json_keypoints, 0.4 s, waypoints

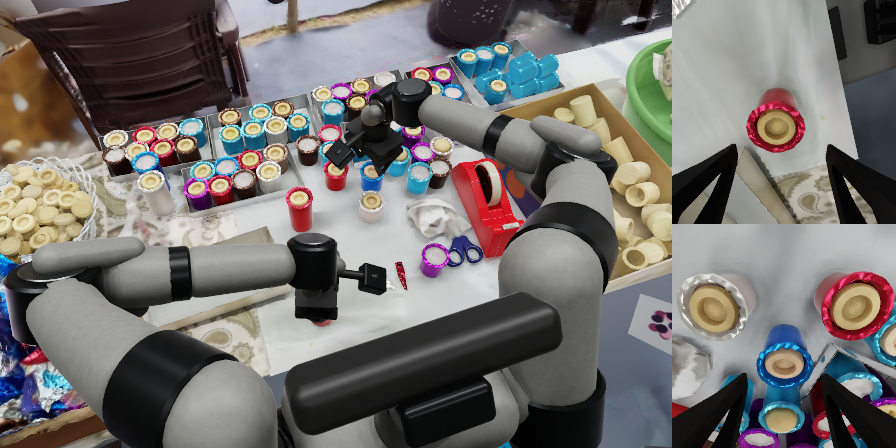R 521 -202 85, -1 0 -100, 94 35 -1, 58. L 266 -3 88, 0 0 -100, -93 37 0, 68. Camera -73 86 900, 50 -18 -85, -33 -94 0
{"right": {"points": [522.0, -202.1, 204.8, 484.3, -215.4, 85.0, 557.8, -187.8, 84.6]}, "left": {"points": [265.9, -3.0, 207.9, 224.8, 13.7, 87.9, 307.0, -19.0, 87.9]}}

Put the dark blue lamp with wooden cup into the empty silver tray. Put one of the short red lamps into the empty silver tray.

{"right": {"points": [524.8, -207.7, 173.8, 484.6, -221.9, 54.1, 563.1, -192.6, 53.6]}, "left": {"points": [269.5, -7.3, 175.9, 227.5, 9.7, 56.0, 311.3, -23.7, 55.9]}}
